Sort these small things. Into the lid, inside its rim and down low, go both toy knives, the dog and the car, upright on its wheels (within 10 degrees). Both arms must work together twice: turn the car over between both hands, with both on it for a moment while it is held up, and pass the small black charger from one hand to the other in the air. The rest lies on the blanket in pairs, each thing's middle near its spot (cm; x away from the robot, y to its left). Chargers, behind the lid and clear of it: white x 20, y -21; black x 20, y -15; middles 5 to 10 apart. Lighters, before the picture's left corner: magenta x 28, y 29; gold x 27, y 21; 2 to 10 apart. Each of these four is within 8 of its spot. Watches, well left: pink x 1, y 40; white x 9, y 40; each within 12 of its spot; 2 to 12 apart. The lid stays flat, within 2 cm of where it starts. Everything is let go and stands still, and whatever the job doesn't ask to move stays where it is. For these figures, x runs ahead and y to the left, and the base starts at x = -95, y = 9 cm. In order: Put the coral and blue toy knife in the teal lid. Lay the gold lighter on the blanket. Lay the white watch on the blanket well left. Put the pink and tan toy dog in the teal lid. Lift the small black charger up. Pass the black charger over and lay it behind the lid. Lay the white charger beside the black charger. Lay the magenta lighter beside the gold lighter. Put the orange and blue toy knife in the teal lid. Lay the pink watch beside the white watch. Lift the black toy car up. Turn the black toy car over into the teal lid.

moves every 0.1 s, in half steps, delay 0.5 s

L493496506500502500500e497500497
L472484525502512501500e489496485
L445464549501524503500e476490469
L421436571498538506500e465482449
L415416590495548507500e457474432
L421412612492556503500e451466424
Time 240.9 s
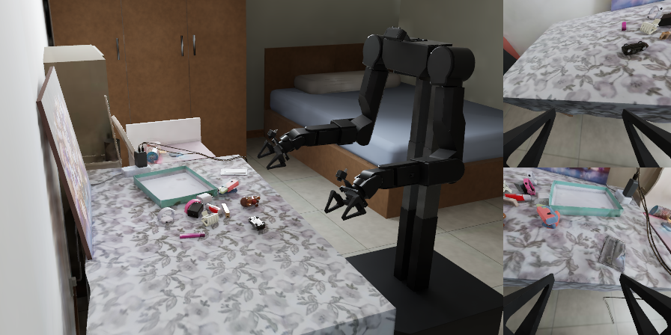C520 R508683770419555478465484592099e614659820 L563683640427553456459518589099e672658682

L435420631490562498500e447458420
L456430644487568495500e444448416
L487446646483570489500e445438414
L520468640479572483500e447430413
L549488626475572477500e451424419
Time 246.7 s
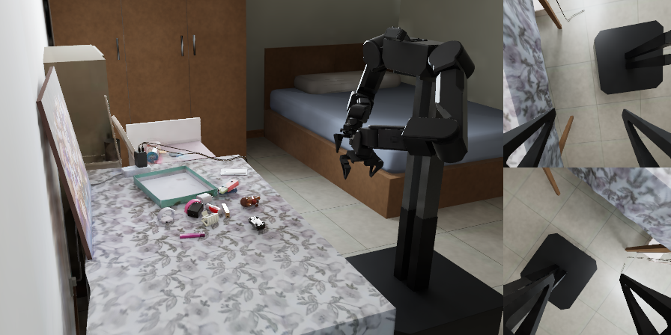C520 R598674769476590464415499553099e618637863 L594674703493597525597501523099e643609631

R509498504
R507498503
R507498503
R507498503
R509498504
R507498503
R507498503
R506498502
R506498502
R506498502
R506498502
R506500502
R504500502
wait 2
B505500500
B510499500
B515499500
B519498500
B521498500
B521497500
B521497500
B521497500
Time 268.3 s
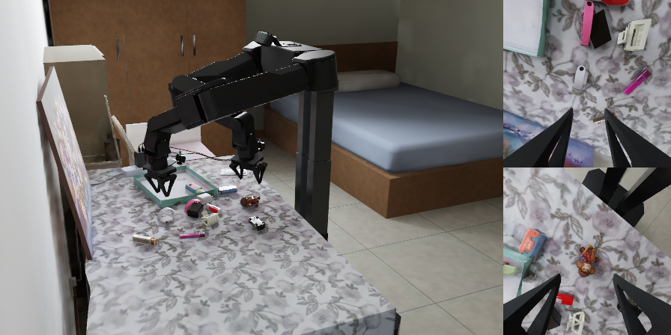C520 R496676698514597520583500444079e435591716 L422670656505600506570501428046e469575627

R503506503 L503510499e506522492
R503506503 L500500506506496500500
R503506503 L493492497
R503506503 L495492496
R505504504 L496492494
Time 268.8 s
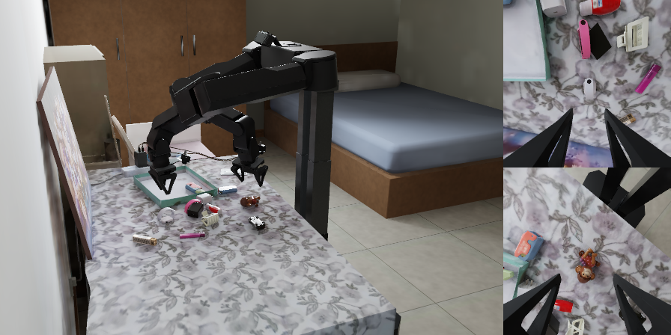C520 R497678699514597521583501444079e436593715 L423673664507600503552499415046e466573634

R503504503 L496492494
L496492494
L496492494
L496492494
L497494492
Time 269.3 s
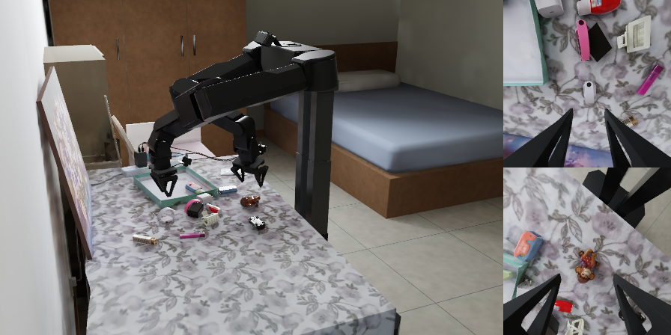C520 R497679699514597521583501444079e436594715 L423675666507600504551499414046e466577634

L499496493
L500498496
hold
hold
hold
R503518503 L498514499500498500500
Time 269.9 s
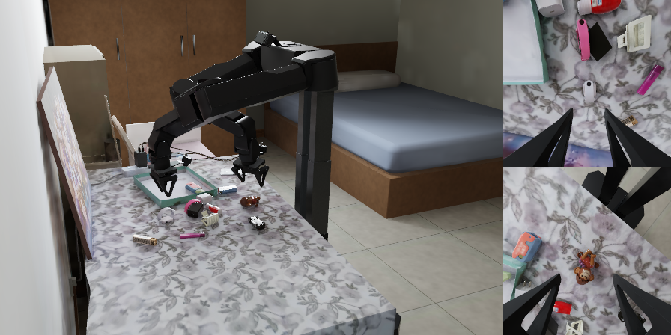C520 R498679700514597521583500444079e436595715 L423674665507600504552500415046e466577634

R506536507 L496528498
R507558514 L494548498498494499500
R507566514 L501568503499494497500
R506564516e516560513 L504568510
R507558514e516560518 L505558513e500556520
R512542514 L505544509e503544514
R501528507 L507536518
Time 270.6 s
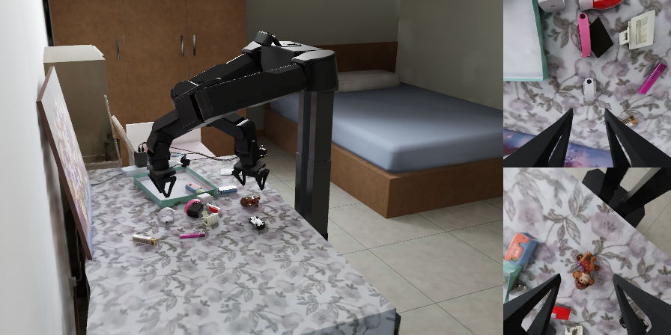C520 R498684700515597520583499444079e437598716 L422676664506600505554501416046e466578634

R496512498 L502520512
R500504500e503516508 L499510513
Re501512507 L502508516
R506498500 L504508517
R504498500 L505508515
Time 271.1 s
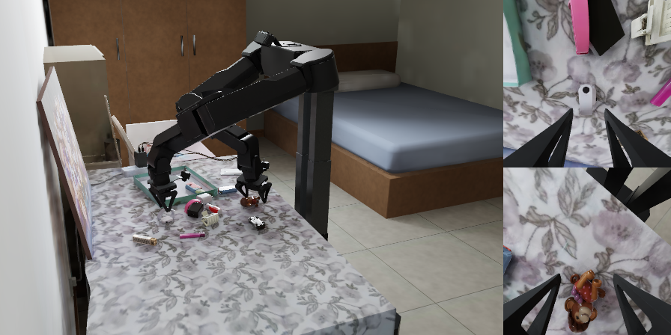C520 R500697703515597521583500444079e440609718 L422688663506600505556500417046e467588635

R504498500 L504508517
R504498500 L504508517
R503496499 L504508517
R504496500 L504508517
L504508517
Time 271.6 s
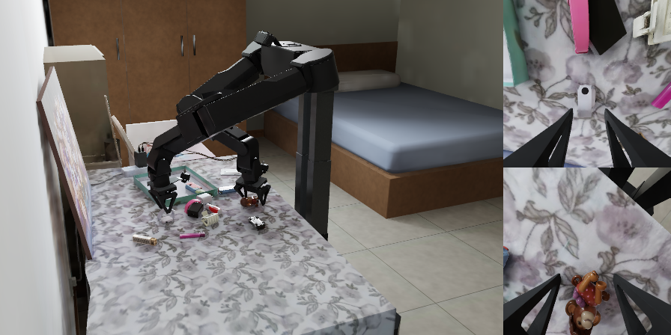C520 R499699703513597521583501444079e441611720 L422689662506600505557500418046e467589636

L503508512
L502506505
hold
hold
hold
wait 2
